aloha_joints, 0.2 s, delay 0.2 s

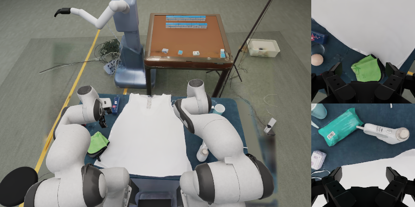R joints -2 -20 7 -146 -6 122 59, 403 -242 262, -5 -14 -99, -99 12 3, 85. L joints 10 -29 4 -152 1 125 39, 367 336 269, 2 -1 -100, -95 -32 -1, 85. Camera -118 -31 1212, 55 4 -83, 3 -100 -2
[0.170, -0.498, 0.068, -2.661, 0.022, 2.178, 0.677, 1.00, -0.032, -0.355, 0.115, -2.540, -0.107, 2.128, 1.034, 1.00]

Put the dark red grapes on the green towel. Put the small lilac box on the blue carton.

[0.244, -0.322, 0.097, -2.590, 0.046, 2.272, 0.573, 1.00, -0.059, -0.104, 0.173, -2.374, -0.228, 2.139, 1.234, 1.00]
